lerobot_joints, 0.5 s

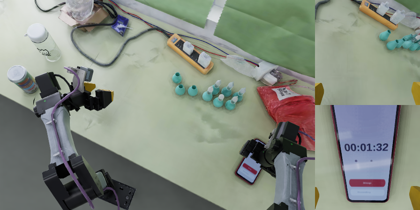R joints -5 95 64 -58 -1 9, 286 -251 63, 2 2 -100, -25 -97 -3, 93. L joints 47 82 60 -48 55 31, 298 347 183, 74 -42 -53, -15 -87 47, 92. Camera 36 39 1049, 31 12 -94, 36 -93 0
{"right_j1.pos": -5.1, "right_j2.pos": 94.7, "right_j3.pos": 63.8, "right_j4.pos": -58.1, "right_j5.pos": -1.2, "right_j6.pos": 9.3, "right_grip.pos": 100, "left_j1.pos": 46.7, "left_j2.pos": 81.6, "left_j3.pos": 59.9, "left_j4.pos": -47.5, "left_j5.pos": 55.4, "left_j6.pos": 31.2, "left_grip.pos": 99}

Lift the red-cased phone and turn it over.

{"right_j1.pos": -4.6, "right_j2.pos": 95.1, "right_j3.pos": 62.8, "right_j4.pos": -58.2, "right_j5.pos": -0.2, "right_j6.pos": 10.1, "right_grip.pos": 100, "left_j1.pos": 45.8, "left_j2.pos": 79.1, "left_j3.pos": 58.3, "left_j4.pos": -44.1, "left_j5.pos": 57.7, "left_j6.pos": 32.5, "left_grip.pos": 100}
